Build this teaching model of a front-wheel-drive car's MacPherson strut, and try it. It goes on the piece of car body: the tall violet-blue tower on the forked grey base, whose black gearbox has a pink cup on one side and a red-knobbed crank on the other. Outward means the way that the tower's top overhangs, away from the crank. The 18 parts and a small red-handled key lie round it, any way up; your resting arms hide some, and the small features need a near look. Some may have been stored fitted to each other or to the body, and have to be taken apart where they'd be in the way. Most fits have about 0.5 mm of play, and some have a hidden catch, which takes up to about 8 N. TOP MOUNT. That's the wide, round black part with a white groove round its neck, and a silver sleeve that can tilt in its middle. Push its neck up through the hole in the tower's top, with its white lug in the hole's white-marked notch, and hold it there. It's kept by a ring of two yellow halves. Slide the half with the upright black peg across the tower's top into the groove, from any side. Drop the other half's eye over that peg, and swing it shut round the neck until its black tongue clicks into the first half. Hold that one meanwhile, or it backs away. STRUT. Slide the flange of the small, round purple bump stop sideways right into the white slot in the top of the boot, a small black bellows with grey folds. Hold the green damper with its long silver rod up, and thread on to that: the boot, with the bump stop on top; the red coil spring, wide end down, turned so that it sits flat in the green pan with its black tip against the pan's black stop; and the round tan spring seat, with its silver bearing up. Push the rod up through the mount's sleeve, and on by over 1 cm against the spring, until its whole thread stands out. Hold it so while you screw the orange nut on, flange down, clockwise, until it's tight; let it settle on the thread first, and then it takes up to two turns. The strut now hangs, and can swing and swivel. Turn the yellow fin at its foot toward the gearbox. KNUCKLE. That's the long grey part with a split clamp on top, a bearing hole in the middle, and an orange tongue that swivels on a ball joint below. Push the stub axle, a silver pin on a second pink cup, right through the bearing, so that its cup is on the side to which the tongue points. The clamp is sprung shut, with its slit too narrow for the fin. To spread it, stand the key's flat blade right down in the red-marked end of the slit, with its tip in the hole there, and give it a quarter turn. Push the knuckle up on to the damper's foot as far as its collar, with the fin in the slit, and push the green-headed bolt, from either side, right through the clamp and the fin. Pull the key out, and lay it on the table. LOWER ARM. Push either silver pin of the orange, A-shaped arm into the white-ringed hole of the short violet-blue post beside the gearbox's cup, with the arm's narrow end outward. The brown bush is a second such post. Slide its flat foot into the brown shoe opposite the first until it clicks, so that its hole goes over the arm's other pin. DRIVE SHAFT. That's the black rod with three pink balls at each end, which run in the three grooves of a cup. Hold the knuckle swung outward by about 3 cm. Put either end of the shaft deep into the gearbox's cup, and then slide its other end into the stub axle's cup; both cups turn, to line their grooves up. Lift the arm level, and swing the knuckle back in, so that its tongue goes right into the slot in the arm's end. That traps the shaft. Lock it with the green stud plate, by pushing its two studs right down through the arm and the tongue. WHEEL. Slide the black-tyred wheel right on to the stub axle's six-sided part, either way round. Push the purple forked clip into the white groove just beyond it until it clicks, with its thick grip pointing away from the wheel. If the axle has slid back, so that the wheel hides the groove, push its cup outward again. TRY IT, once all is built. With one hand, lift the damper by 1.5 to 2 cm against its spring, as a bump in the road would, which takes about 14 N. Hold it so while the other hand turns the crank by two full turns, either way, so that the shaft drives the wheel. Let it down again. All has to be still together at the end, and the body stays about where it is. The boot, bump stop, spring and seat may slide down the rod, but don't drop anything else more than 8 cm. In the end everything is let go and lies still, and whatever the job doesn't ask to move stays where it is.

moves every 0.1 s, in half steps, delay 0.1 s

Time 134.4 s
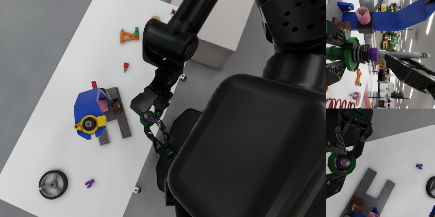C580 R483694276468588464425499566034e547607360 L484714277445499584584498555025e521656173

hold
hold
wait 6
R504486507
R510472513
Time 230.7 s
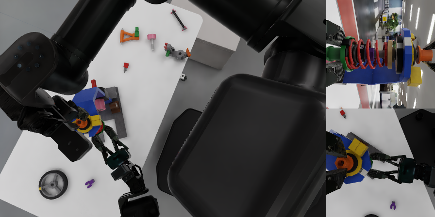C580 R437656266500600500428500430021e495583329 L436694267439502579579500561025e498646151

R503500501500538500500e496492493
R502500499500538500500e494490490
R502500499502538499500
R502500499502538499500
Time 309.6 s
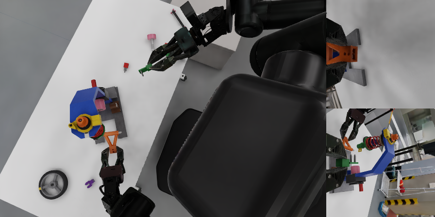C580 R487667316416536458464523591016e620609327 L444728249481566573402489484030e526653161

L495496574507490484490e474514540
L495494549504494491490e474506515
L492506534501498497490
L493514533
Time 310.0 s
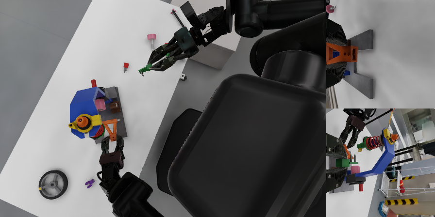C580 R487667316416536458464523591016e620609327 L444728261483565574402499478030e522655168

L494514535501500497490
L493510529
L492508523502498499490
L494508517e483500503
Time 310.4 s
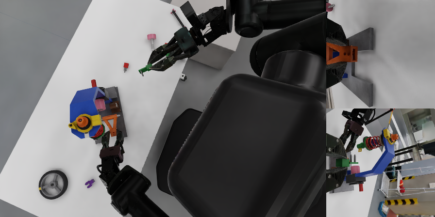C580 R487667316416536458464523591016e620609327 L443731266484565574403501478030e519656172

L494508515e481500499
L492508511
L493508513
L494506515
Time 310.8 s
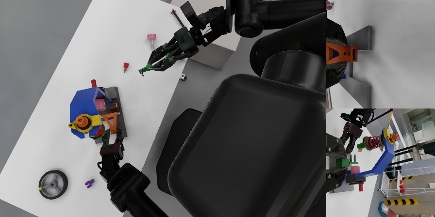C580 R487667316416536458464523591016e620609327 L443733269483565574403501477030e517656173

L495502512
L498498508
L496498505
L497498504
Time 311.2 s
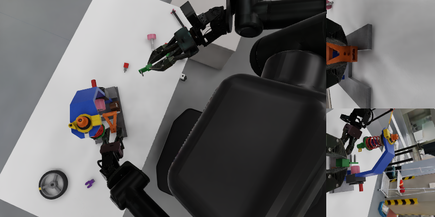C580 R487667316416536458464523591016e620609327 L442734270483565574403501477030e516656174

L497498504
L497496504
L497498502
hold
hold
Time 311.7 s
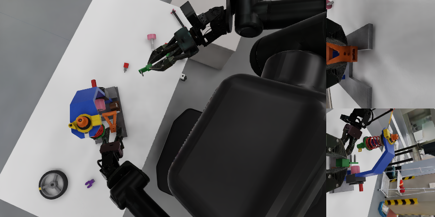C580 R487667316416536458464523591016e620609327 L442734270483565574403501477030e516657174

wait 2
R499502498501498502490e498502501
R495506491504494503490e493508504
R491514480505490502490e488516507
R486520467510486501490e481522511
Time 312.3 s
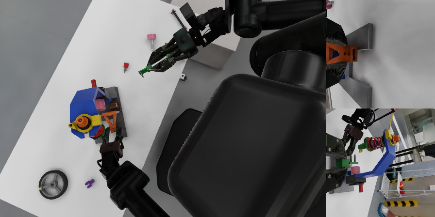C580 R487668314417536456462521590016e619610327 L442734270483565574403501477030e516657174

R483528457514482504490e476526514
R481532449516476505490e469532517
R480538443521472504490e462534521
R479544441526470506490e456534524
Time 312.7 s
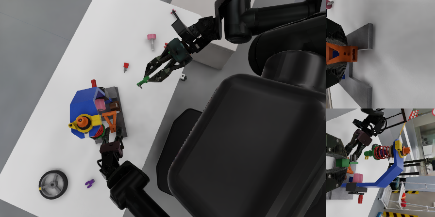C580 R484674305424540449448510585016e613616330 L442734270483565574403501477030e516657174

R481548437529466507490e451534527
R484552438532462508490e446532530
R488556445536460507490e442528532
R493562454540458505490e439522534
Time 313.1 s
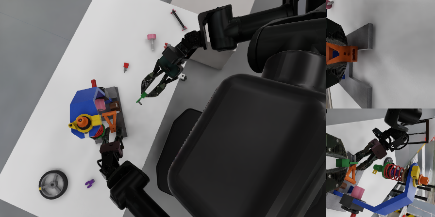C580 R481686293436550442429489569016e604622336 L442734270483565574403501477030e516657174

R496564463542456506490e437518535
R498568480546456509490e439512534
R503568496549456510490e441504533
R505568513552456508490e442498535
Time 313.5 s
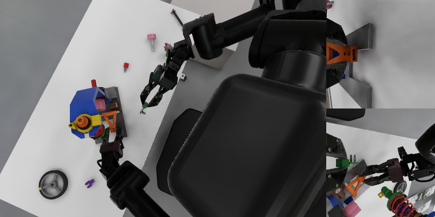C580 R481701288451567444413467537016e592625342 L442734270483565574403501477030e516657174

R505566529554458507490e443492534
R503560546552460508490e449488531
R503556563551462506490e454484528
R502548574551464506490e458480528
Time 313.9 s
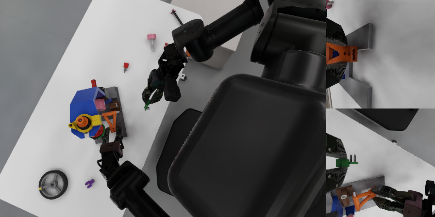C580 R483714295462584461410456494016e582623349 L442734270483565574403501477030e516657174

R499538581550468507490e463478525
R500530582547470506490e469478522
R499524581543474503490e472478520
R498516574538478502490e477480517
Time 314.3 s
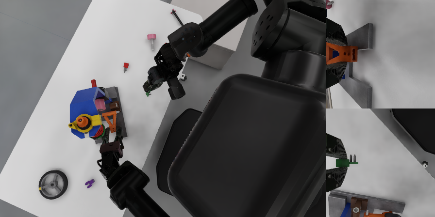C580 R483722312464592484418461459016e575619353 L442734270483565574403501477030e516657174

R494510567531482503490e483482514
R495506558526484502490e488486511
R500504541519488501490e492488507
R500500525510494501490e496492505
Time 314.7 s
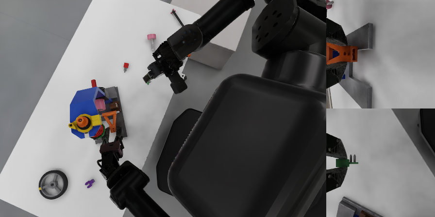C580 R482724324464593500425470442016e572616356 L442734270483565574403501477030e516657174

R501500511e499496503
R497500504
hold
hold
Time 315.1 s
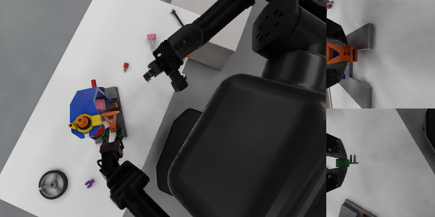C580 R482724327463593502426472440016e571615356 L442734270483565574403501477030e516657174

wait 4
R502512499
R502522499
R503520498
R503518498498498501490
R503516498
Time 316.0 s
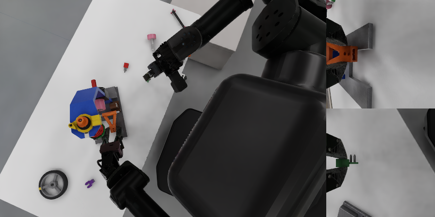C580 R482727327463593502426471439016e571617356 L442734270483565574403501477030e516657174

R504518500
R503518496
R503516496
R505514497
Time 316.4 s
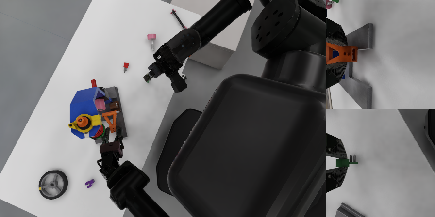C580 R482730327462593501426471439016e570618355 L442734270483565574403501477030e516657174

R503512498
R503508498
R503504496
R503504498
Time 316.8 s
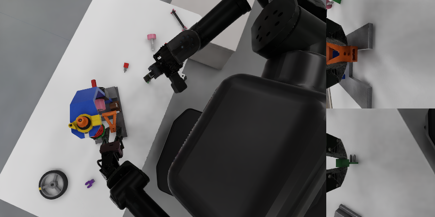C580 R482732327462593501427471439016e570619354 L442734270483565574403501477030e516657174

R503504498
R505504497
R505504497
R505504497
R505504497
R503504498
R503504498
R505504497
R505504497
R506504499
R502502499
R500502500
R502502499500500500514
R502502499500500500513
R502502499500500500511
hold
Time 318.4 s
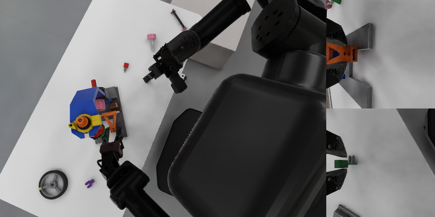C580 R482732327462593501427471439025e570619354 L442734270483565574403501477030e516657174

hold
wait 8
R504484500
R511468499
R513450499504496503500
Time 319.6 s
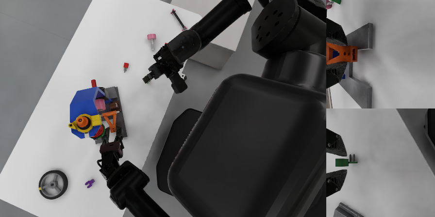C580 R482730326462592501427470439027e571618355 L442734270483565574403501477030e516657174

R512442493506492506500
R494466481511482512500
R477494471516476516500
R471510461515474519500
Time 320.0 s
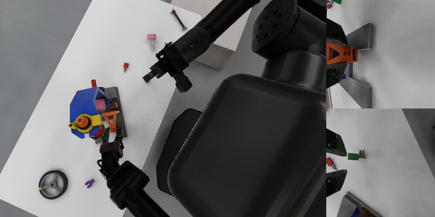C580 R481721324455589503435470430027e573614357 L442734270483565574403501477030e516657174

R470514459515472519500
R472514463514472517500
R470514462514472517500
R469514465515474519500
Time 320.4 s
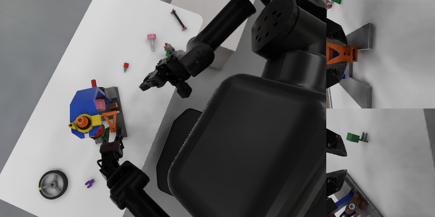C580 R474723317441581503456471415027e571620354 L442734270483565574403501477030e516657174

R468514463515474519500
R469514465517472518505
R467512466517472518505
R465512467515474519500
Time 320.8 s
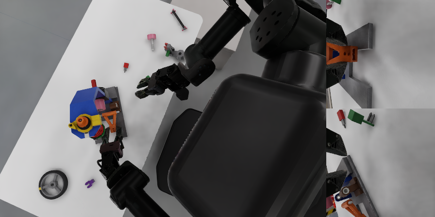C580 R467725309429571498479477405030e569626350 L442734270483565574403501477030e516657174

R465512467515474519500
R465514467515474519500
R467512470515476519500
R480508481510484510500
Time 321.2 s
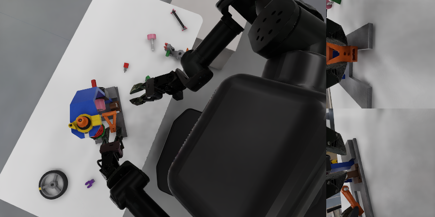C580 R460726302421560491501487401032e565631347 L442734270483565574403501477030e516657174

R485508485508488507500
R479506487510486510500
R482506485508488510500
R485506490507490508500
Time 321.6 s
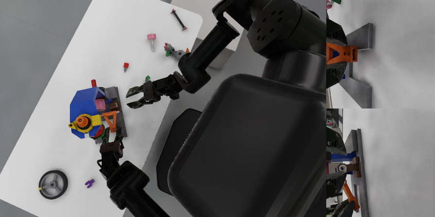C580 R456728298418555486513494401032e562634344 L442734270483565574403501477030e516657174

R489504492505492504500
R490504494505494504500
R489502492506492506500
R490504490504492507500
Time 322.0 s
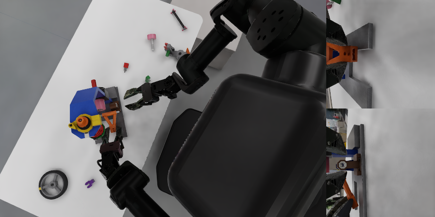C580 R454728296416552483519498402032e561635343 L442734270483565574403501477030e516657174

R489504492503494505500
R494504497
hold
hold
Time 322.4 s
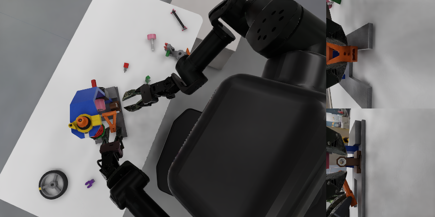C580 R453729295415550481522500403032e559637341 L442734270483565574403501477030e516657174

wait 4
R493506499
R483512498502500499500
R473516497
R473516497
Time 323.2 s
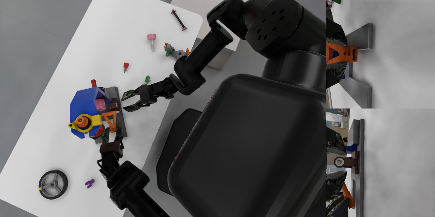C580 R451730295416550481523501403032e558638340 L442734270483565574403501477030e516657174

R477514499
R482508501
R485504502
R485504502
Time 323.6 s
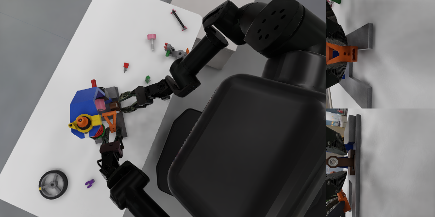C580 R447733294416550481523501403032e555640337 L442734270483565574403501477030e516657174

R484506500
R486504499
R487504498
R487504501
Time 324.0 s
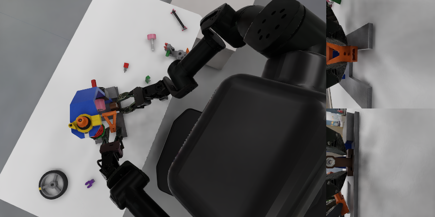C580 R445735293416550481523501403032e553641335 L442734270483565574403501477030e516657174

R491500500
R495498503
R497500504501500502468
R497500504501500502468
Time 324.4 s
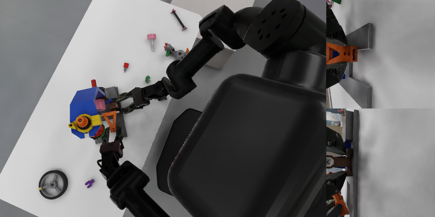C580 R443735293415550481523501403027e552642335 L442734270483565574403501477030e516657174

R501500502500500500477
R501502502502500499483
R500500500502500499483
R500500500500500500483
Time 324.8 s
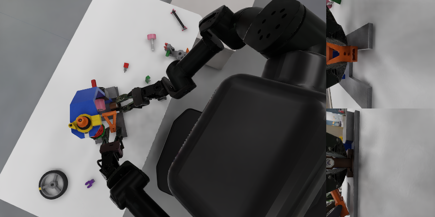C580 R443735293415550481523502403018e552642334 L442734270483565574403501477030e516657174

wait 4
R501500502
R504500503
R505500502
R508500502
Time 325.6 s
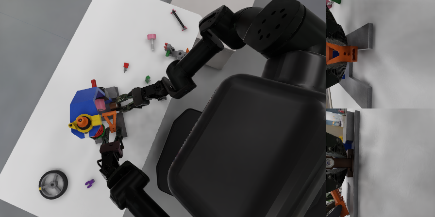C580 R443735293415550481523502403018e552642335 L442734270483565574403501477030e516657174

R509502504
R511502503
R511502503
R511502503
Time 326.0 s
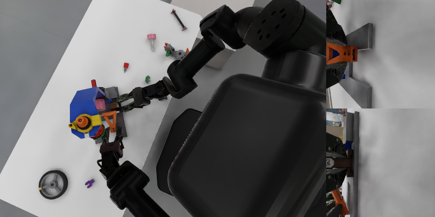C580 R444735294415549481523502403018e552642335 L442734270483565574403501477030e516657174

R508502502
R508502502
R508502502
R505502502
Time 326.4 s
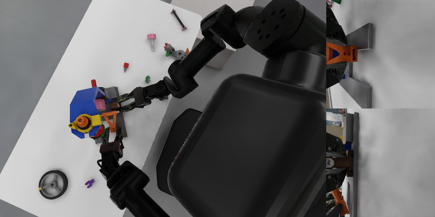C580 R445735294415549481523502403018e553641335 L442734270483565574403501477030e516657174

R505502502
R505502502
R504500503
hold
hold
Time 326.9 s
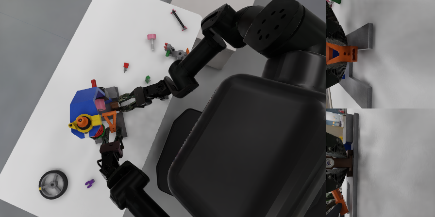C580 R445735294415549481523502403018e553641335 L442734270483565574403501477030e516657174

hold
R503500501
R508500502
R514500504
R516500505
R516500505
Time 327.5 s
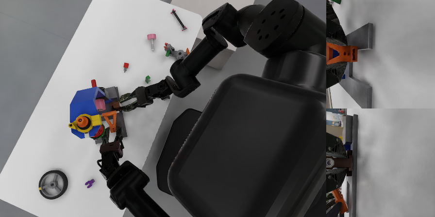C580 R447735294415550481523502403018e554641336 L442734270483565574403501477030e516657174

R515500503
R510500501
R510500501
R513500502
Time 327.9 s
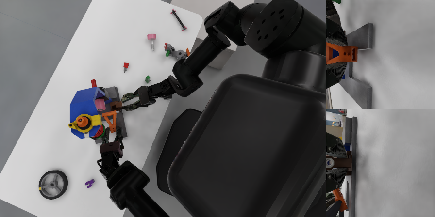C580 R450735295415550481523502403018e556640337 L442734270483565574403501477030e516657174

R511500503
R508500502
R508498502
R506500499
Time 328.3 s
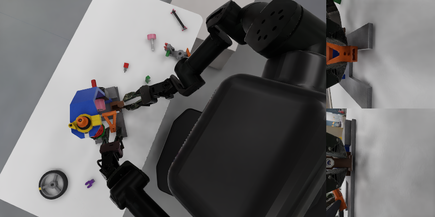C580 R452735296415550481523502403018e557640338 L442734270483565574403501477030e516657174

R503500496
R500498496
R500498496
R500498496
R500498496
R498498497
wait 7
L498500508
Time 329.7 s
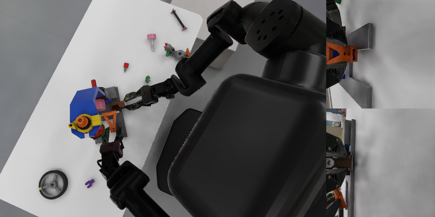C580 R453735296415550481523502403018e558640338 L442734270483565574403501477030e516657174

L496500514498500501490
L492498523
L491498525497500499490
L491498521
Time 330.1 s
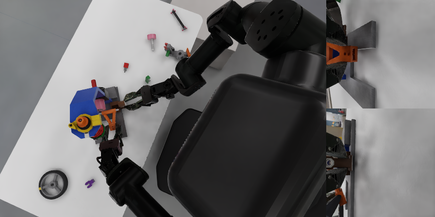C580 R453735296415550481523502403018e558640338 L441734273483566573403501477030e515657177

L494498517498500501490
L494500515
L494500515497500499490e482498501
L493500513e479498500
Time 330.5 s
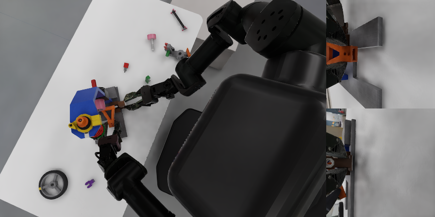C580 R453735296415550481523502403018e558640338 L440734277483567573403501476030e513657179

L495500507
L496500500
L492502498
L494502497
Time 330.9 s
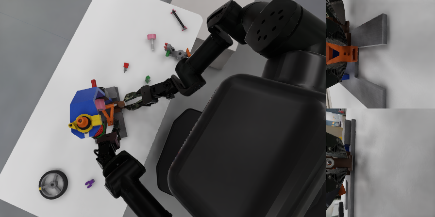C580 R453735296415550481523502403018e558640338 L439734278483567572403500477030e510657180

hold
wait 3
L496500497
L495500498
L495500498
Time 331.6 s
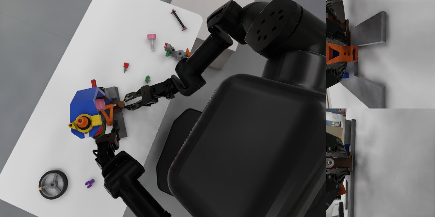C580 R453735296415550481523502403018e558640338 L438734278483567572403500477030e509657180

L496500497
L496502497
L495502496
L497500495
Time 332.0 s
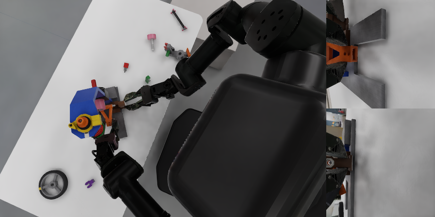C580 R453735296415550481523502403018e558640338 L437734278483567572403500477030e509657180

L498498497
L496498497
L497498499
L496498500
L494500501
L494502501
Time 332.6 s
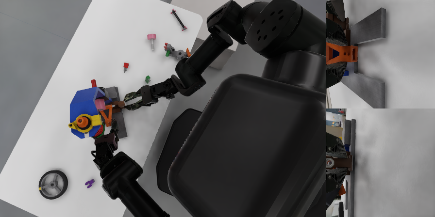C580 R453735296415550481523502403018e558640338 L437734277483567572403501477030e509657179

L496500500
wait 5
L496500497
L492500498
L490500499
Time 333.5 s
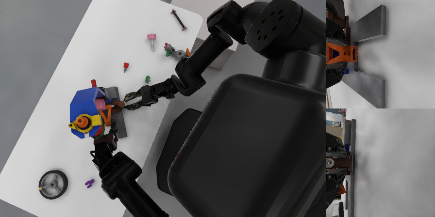C580 R453735296415550481523502403018e558640338 L435734277483567572403500477030e508657180

L492500498
L495500498
hold
hold
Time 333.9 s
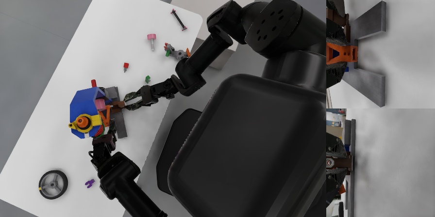C580 R453735296415550481523502403018e558640338 L434734277483567572403501477030e507656180

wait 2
R499500498
R497500499498500501490
R497498499
R497500502498502501490
R497500502
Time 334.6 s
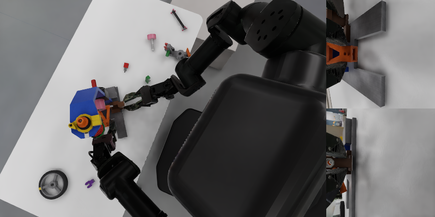C580 R452734295415549480523501403018e557640337 L434734277483567572403501477030e507656180

R497502502
R497504499
R497502499
R496500497
